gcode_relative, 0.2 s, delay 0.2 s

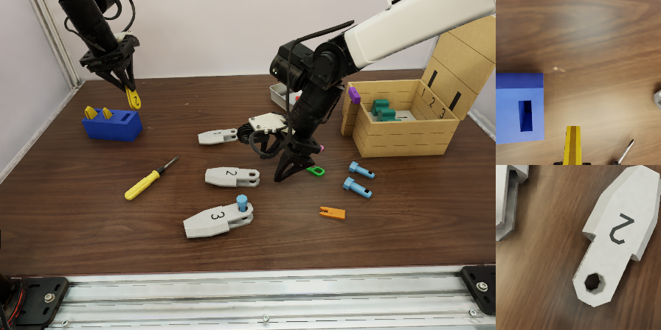R 248 -30 44, -13 49 -86, 94 35 6, 64. L 427 282 135, 8 -21 -97, -14 -97 20, 10. Camera -215 10 454, 75 1 -66, -1 -100 -3

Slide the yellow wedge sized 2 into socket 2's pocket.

T1 G91 G1 X7.3 Y-11.7 Z-0.7 A6.0 B-9.7 C2.3 S53.8
T2 G91 G1 X-9.6 Y-28.4 Z1.2 A-12.6 B0.3 C2.4 S0.0
